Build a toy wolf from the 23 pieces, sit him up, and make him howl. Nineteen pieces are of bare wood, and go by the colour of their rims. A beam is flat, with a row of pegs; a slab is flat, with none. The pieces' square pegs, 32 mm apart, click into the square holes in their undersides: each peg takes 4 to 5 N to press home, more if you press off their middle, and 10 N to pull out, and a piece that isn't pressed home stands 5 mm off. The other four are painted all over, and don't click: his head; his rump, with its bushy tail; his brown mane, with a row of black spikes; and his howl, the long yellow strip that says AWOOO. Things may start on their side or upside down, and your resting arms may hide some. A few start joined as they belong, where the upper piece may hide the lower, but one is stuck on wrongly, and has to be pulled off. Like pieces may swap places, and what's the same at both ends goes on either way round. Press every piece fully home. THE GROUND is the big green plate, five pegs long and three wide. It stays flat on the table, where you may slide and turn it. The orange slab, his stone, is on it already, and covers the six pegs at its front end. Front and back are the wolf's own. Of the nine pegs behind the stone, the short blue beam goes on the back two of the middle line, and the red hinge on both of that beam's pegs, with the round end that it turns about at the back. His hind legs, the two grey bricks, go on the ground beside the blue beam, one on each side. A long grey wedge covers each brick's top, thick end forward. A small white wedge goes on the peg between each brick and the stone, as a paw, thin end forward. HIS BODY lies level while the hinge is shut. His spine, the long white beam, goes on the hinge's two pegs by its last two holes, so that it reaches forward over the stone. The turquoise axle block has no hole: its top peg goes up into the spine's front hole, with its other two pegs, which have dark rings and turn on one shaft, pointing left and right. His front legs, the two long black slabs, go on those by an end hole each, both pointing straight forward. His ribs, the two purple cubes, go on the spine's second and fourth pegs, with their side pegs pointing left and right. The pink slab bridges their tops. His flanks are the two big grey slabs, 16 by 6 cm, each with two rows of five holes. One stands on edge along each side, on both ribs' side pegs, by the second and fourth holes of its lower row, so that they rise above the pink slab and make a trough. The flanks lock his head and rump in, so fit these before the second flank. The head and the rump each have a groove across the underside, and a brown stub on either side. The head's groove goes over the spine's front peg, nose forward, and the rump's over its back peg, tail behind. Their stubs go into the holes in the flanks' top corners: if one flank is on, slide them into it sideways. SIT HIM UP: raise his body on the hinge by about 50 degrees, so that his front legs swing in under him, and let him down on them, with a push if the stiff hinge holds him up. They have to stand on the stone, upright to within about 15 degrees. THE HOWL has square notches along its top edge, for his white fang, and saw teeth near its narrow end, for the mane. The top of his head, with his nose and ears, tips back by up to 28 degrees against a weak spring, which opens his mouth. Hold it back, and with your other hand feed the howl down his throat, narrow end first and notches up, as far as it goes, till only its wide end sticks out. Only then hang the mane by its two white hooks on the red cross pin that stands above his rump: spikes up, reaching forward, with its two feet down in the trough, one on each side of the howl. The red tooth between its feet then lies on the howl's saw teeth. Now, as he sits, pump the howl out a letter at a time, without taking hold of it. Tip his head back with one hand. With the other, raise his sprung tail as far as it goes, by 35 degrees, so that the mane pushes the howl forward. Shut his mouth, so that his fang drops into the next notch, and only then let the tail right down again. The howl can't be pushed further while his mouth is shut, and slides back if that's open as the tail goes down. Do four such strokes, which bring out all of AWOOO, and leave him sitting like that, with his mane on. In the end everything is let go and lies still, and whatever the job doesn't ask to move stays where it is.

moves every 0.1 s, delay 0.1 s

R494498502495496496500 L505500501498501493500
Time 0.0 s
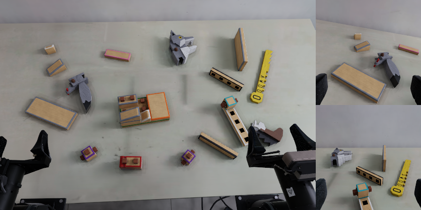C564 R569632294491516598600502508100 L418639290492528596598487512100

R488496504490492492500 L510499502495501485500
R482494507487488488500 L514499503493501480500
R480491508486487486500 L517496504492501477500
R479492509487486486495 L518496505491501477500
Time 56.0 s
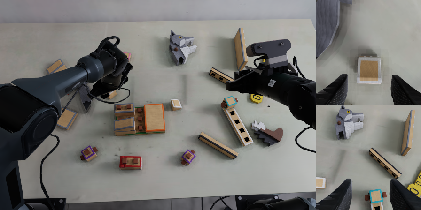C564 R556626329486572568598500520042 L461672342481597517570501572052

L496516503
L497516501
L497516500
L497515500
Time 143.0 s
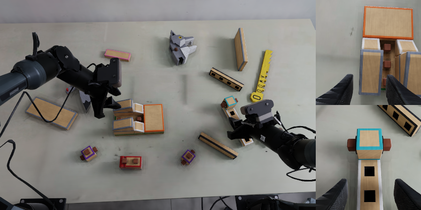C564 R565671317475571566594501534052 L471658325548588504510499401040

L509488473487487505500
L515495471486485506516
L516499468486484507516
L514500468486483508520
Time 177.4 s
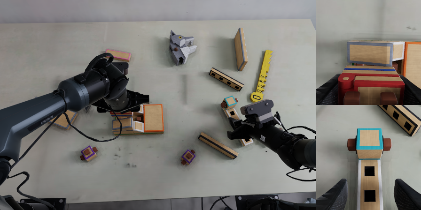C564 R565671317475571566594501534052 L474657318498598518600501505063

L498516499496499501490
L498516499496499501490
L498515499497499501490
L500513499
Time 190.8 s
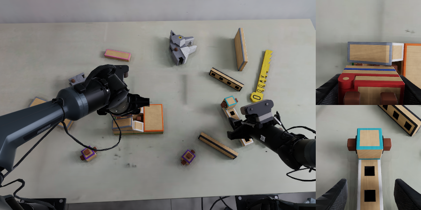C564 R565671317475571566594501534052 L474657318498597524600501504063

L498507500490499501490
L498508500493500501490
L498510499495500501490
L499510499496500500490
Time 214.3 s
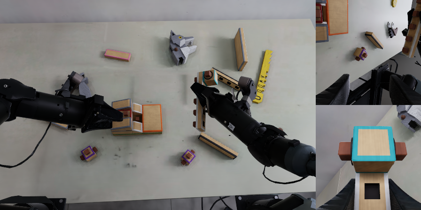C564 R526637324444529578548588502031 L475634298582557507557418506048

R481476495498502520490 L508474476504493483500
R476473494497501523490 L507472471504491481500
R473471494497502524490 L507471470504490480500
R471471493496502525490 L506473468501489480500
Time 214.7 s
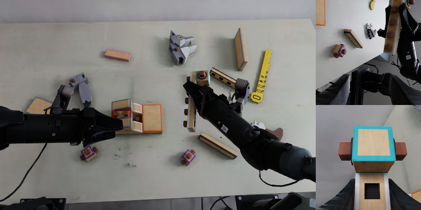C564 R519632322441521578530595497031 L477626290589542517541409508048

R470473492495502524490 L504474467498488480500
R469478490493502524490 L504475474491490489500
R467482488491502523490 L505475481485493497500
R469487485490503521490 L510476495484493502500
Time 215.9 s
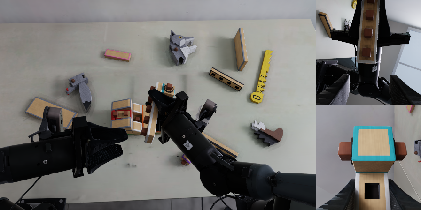C564 R495624309440510579480594473031 L483610278589534530525408531048

R493497495497501505490 L501500504
R493497495498501505490 L501500504
R495497496499501504490 L501500504
R497496498 L501500504
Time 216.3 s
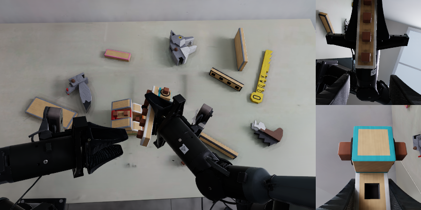C564 R493624307440511579476592470031 L483610278589534530525408531048

R498496499 L501500502
R499495500
R499495500
R499496501
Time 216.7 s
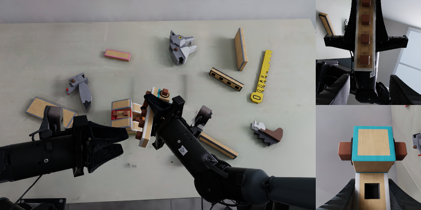C564 R493624307440510579475592469031 L483610279589535530525408531048

R499495501 L501500502
R499496500
R499496500
R499495500
R499496501
R499496501
R499496500
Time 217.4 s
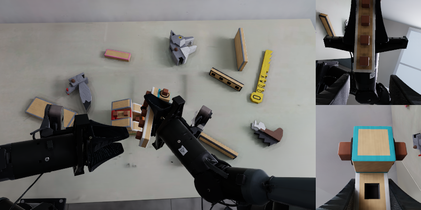C564 R493624307440510580475592469031 L483610279589535530526408531048

R499496500
R499496501
R499496501
R499496500
R499496500
R499496501
R499496501
R499496500
R499496500
R499496501
R499496500
R499496500
R499496500
R499495500 L505507504500501500500
R499496501 L509513508499502499500
R499496501 L507512506
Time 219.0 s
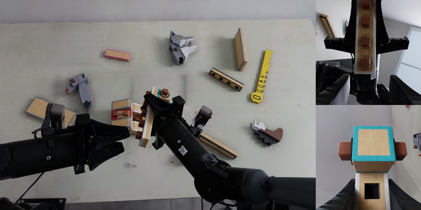C564 R493624307440510580475592469031 L484611280589536529527408530048

R499496500 L510510505
R499496500 L513508504
R499497500 L514508504
R499497501 L509506504
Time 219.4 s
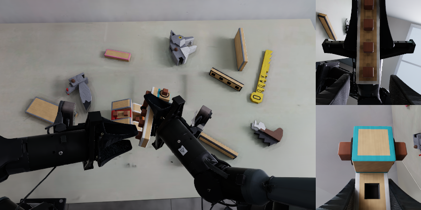C564 R493624307440510580475592469031 L488614282590535527527408530048

R499497501 L507506503
R499497500 L507505502
R499497500 L508505502
R499497501 L506504502
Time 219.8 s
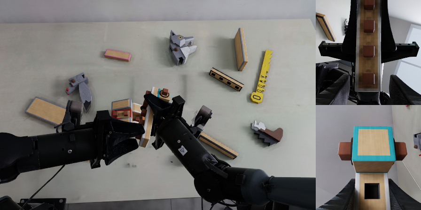C564 R493624307440510580475592469031 L491615283590535527527408530048

R499497500 L506504502
R499497500 L507504502
R499497500 L506503502
R499497500 L504501501
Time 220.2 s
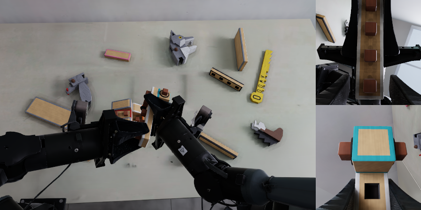C564 R493624307440510580474592469031 L493616284589535528527408530048

R499497501
R499497501 L501500500500500500460
L500499500500500499460
R500498501 L500501499500500500468
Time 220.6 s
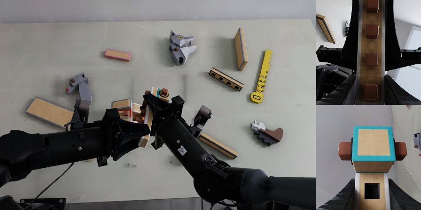C564 R492624307440510580475592470031 L493617284589536528527409531032

R500497501 L500502498500500500470
R501497501 L500502498499500500470
R500497501 L500502499499500500470
R500498501 L500502499
R500497501 L500502499
R500497501 L500502499
R500498501 L500502499
R500498500 L500502499
R500497501 L500502498
R500497501 L500501498
R500497501 L500502499
R500498501 L500502499
R500498501 L500502499
R500498501 L500502499
R500498501 L500502499
R500498501 L500502499
R500498500 L500502499
R500498500 L500502499
R500498500
R500498500
R500498500
R500498500
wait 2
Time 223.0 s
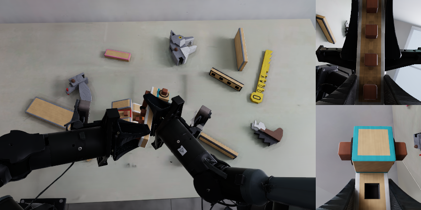C564 R492624307440510580475592470031 L493617284589535528527409531031

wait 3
R500499500500500500514
R500499500500500500512
R500499500500500500509
hold
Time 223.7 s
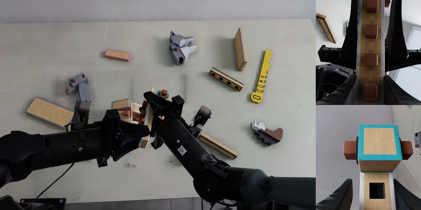C564 R492623307440509580474591469041 L493617284589536527527409531031

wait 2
R505499492
R511499485
R516499480
R519500479 L499500502
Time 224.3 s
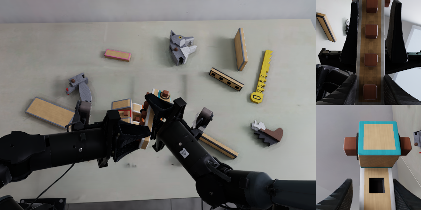C564 R493623304439509579474591469041 L494617284590536527527409531031

R523490480 L498500502
R526481480501503497500 L498501502
R525478484502503497500 L498502503
R529483497506504491500 L496505505501497502490
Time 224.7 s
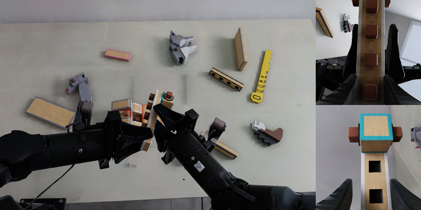C564 R499619296439511578476592468041 L495615282591533524526408531031

R534488510509504485500 L494508506501496503490
R534499515511503479500 L496510510507500506490
R531516514509502474500 L499504512514505508490
R528526511507500472500 L501503514519509510490
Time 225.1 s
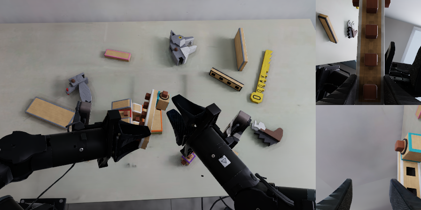C564 R509611299443508582485597481041 L493619285589538528529409531031

R528528510506500472500 L502499513521512511490
R528529508506499473500 L503499512521513510490
R527530506506498473500 L502499511520514510490
R527531504505498472500 L501501512520514510490
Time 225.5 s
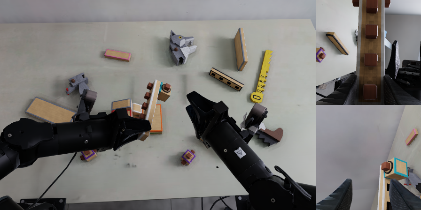C564 R520616304449514585513599492041 L493622290586544526544411508031

R526531503505497472500 L501501512520515511490
R526532501505497472500 L500502512520515511490
R526533499504497472500 L499502512520515511490
R526533497504497472500 L498503512520515510490
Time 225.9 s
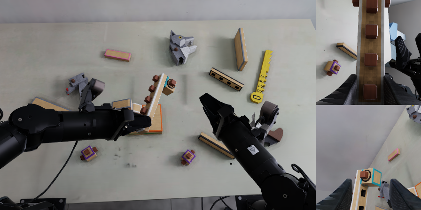C564 R528621305453519586536593499041 L493625294583550523554417487031

R526534496503496472500 L498503513519516510490
R526535495502496472500 L497504513518516510490
R524535493501495472500 L496504513518517510490
R521524498501495472500 L495505513518517510490
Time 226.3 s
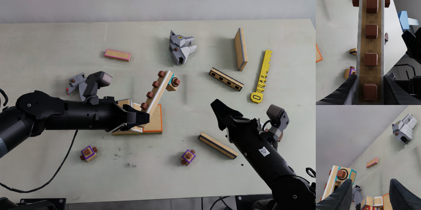C564 R537628306458526587560580506041 L492628299580556520560428465031

R518514504500494472500 L494506513518517510490
R521505510498495473500 L493507513517518510490
R524497515496497474500 L492507513516518510490
R530499512492500476500 L491507513516519509490
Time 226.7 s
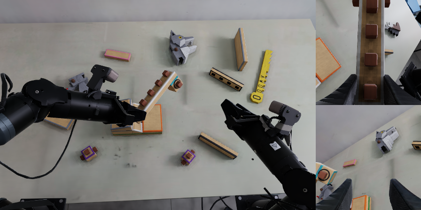C564 R546629309465534587580560509041 L489633304576563516559443443031

R535503508490502477500 L490508512515519509490
R525510502489502484500 L493504508511514506490
R529513499488505486500 L493504508510513506490
R535514498487507486500 L492505509511514506490
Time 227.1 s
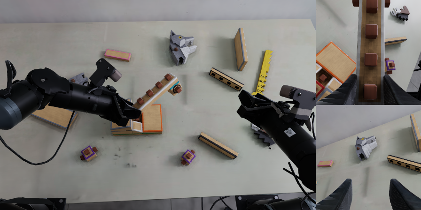C564 R556625312476544587591540505041 L486637307572569512553457427031

R531514498488507489500 L493503508509513505490
R532514495487507489500 L491504508509514505490
R536514493486509490500 L490505508509515506490
R533513492487509492500 L491504507509514505490
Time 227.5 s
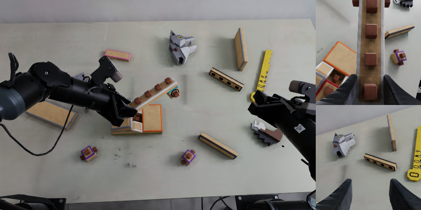C564 R567625312490553584596526494041 L483641310568572509546467418031

R534512489486509492500 L490505507509515505490
R537512487485510491500 L488507508509516506490
R533512487486510493500 L489506508507514505490
R534512484486510493500 L488507507507515505490
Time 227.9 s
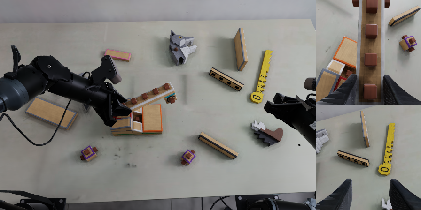C564 R581625309508562578597512480041 L479645313563577504533477408031

R537511481485512494500 L487508507507516505490
R533510481486511495500 L488507506506515505490
R519511487489506497500 L485509506505517506490
R508511492492503499500 L484510506504517506490
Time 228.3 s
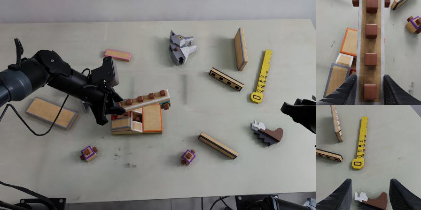C564 R590625305521567571595503469041 L475649315559580500522483404031

R502511496494501501500 L485509505503515505490
R500511497495501502500 L491509502501511504490
R499511497495501502500 L496509500499507503490
R499511497496501503500 L498508500498504502490
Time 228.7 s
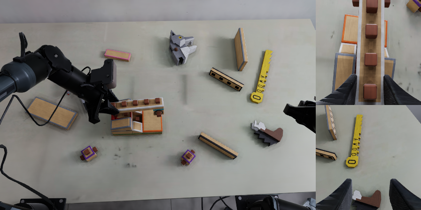C564 R592625305523568569595501468041 L471654317554584493510486401031

R499511497496501503500 L499506500498503501490
R499511497495501503500 L500504500498503501490
R498511497495500503500 L500503500498503501490
R498511497496500503500 L500503499498503501490
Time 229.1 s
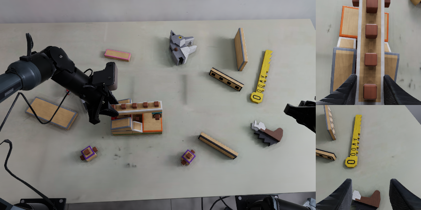C564 R592625305523568569595500468041 L470658317552585490509483402031

R498511498496500503500 L500503499498503501490
R498511498496501503500 L501501498499503501490
R498511498496501503500 L502498499
R498510498496501503500 L502495499
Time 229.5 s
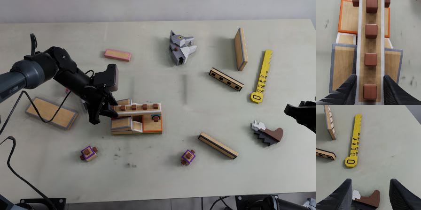C564 R592625304523568569595500468041 L470660317550586488508481402031

R498511498496501503500 L502495499
R498511498496500503500 L502495499
R498511498495500502500 L502495499
R498511498496500502500 L502495499
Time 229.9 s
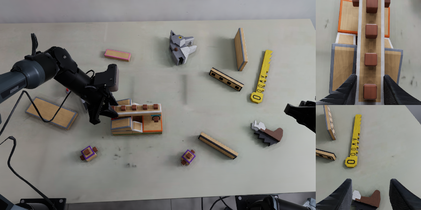C564 R592625304523568569595501468041 L470660317550586488508481402031

R498510498496501503500 L502495499
R498511498496501503500 L502495499
R498511498496500503500 L502496499
R498511498496500502500 L501497499
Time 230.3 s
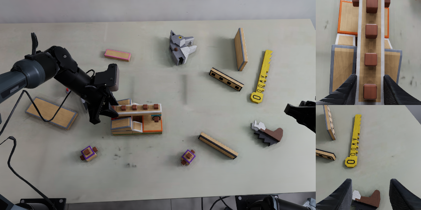C564 R592625304523568569595501467041 L470660317550586487507481402031

R498511498496500502500 L500498499
R498511498496500503500
R498511498496500503500
R497511498496500503500
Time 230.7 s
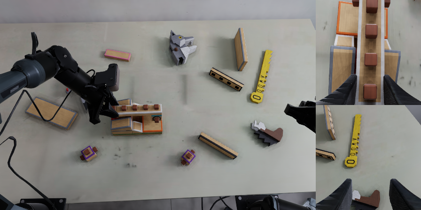C564 R592625304523568569595500468041 L470659316550586487506481402031

R497511498496501503500
R498511498496501503500
R498511498496501503500
R498510498496500502500
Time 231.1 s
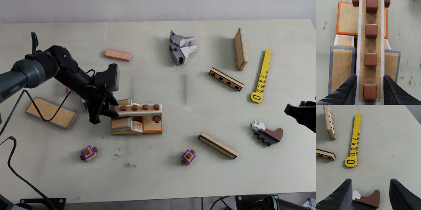C564 R592625304523568569595501467041 L470659316550586486506481402031

R498511498496500502500
R498511498496500502500
R498510498496500503500
R498510498496500503500
R497511498496500503500
R497511498496500503500
R498510498496501503500
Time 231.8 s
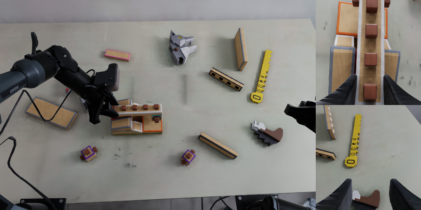C564 R592625304523568569595500468041 L470659316550586487506481402031

R498510498496501503500
R497511498496501503500 L501499500
R498511498496501503500 L503499500
R498510498496500502500 L503500500
R498510498496500502500 L502501500
R498511498496500502500 L501502501
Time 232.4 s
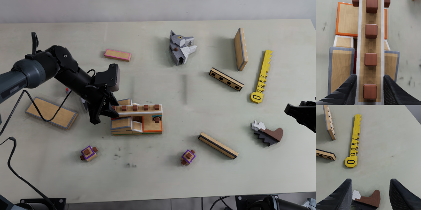C564 R592625304523568569594501467041 L470659316550586486506481402031

R498511498496500503500 L501503501
R498511498496500503500 L501504501
R497511498496500502500 L501505501
R497510498496500503500 L500505503
R498511498496501503500 L500505506
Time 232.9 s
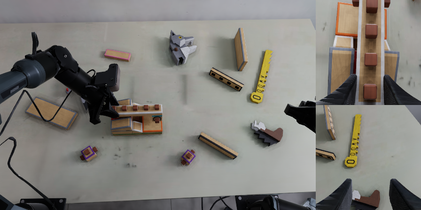C564 R592625304523568569595500468041 L470659316550586486506481402031

R498511498496501503500 L500505507
R498511498496501503500 L500505507
R498511498496500503500 L500504506
R498511498496500502500 L500504504
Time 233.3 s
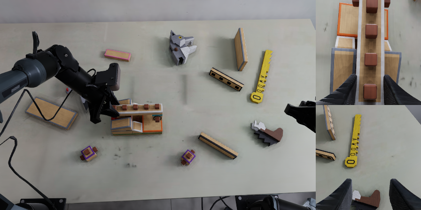C564 R592625304523568569595501467041 L471659317550586487506481402031

R497511498496500502500 L501505502501500501490
R498511498496500503500 L501507501503500501490
R498510498496500503500 L501507501507500501490
R497511498496500503500 L500507501511500501490
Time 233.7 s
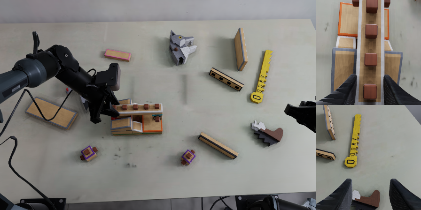C564 R592625304523568569595500468041 L470660317549586487506482402031

R497511498496501503500 L501505502512499500490
R498510498496501503500 L502504503511499500490
R498511498496501503500 L502504503510499500490
R498511498496500502500 L502505503509499500490
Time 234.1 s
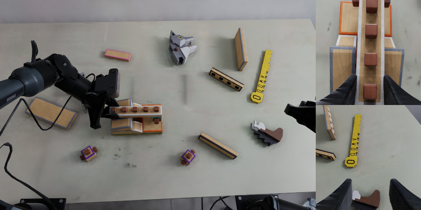C564 R592625304523568569595501467041 L470661316549587496505493400031

R498511498496500503500 L501506502506499500490
R498511498496500502500 L501506501503499500490
R497510498496500503500 L501505501
R497510498496500503500 L501505501
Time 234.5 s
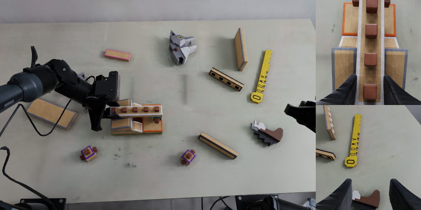C564 R592625304523568569595500468041 L470662317549587502505499400031

R498511498496500503500 L501505500
R498511498496500503500 L501505500
R497511498496500503500 L501505501
R497510498496501503500 L500504500
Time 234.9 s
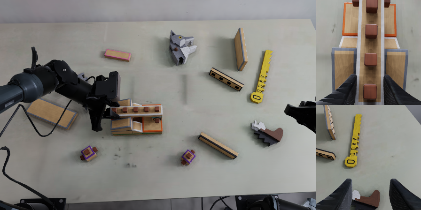C564 R592625304523568569595500468041 L471662317549587502505500400031

R498510498496501503500 L500504500
R498511498496501503500 L500504500
R498511498496500502500 L500504500
R498510498496500502500 L500504500
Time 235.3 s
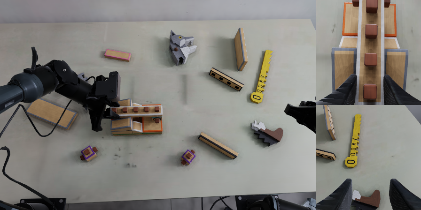C564 R592625304523568569595501467041 L471662317549587502505500400031

R498510498496500502500 L500504500
R498511498496500502500 L500503500
R498511498496500502500 L500502500
R498511498496500502500
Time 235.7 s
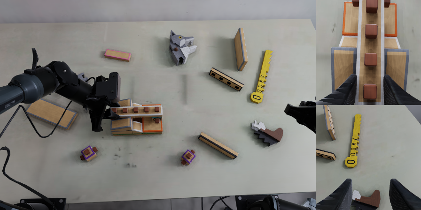C564 R592625304523568569595501467041 L471662317549587503506500400031

R498511498496500503500
R498511498496500503500
R498510498496500502500
R498509498496501502500
R498509498496501502500
R498509497496501502500
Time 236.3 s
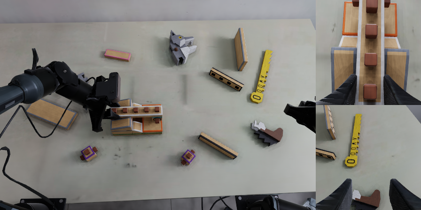C564 R592626305523569569595501468041 L471663317549587503506500400031

R498509497496500502500
R498509497496500502500
R498509498496500502500
R498509498497500502500
R498509497497500502500
R498508498497500502500
R498508498497500502500
R498509498497500502500 L500503500
R498508498497500502500 L500507499499500501490
R498508498497500502500 L498509497499501502490
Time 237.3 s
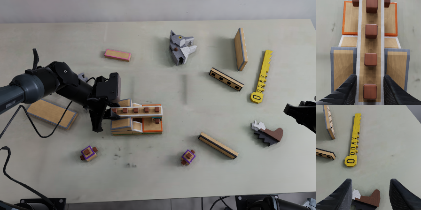C564 R592626304523569569594500467041 L471663317549587503506500400031

R498509498497500503500 L497510495498501503490
R498508498497500502500 L496512493497501503490
R498508498497500502500 L495515492497501503490
R498508498497500502500 L494518491496501504490
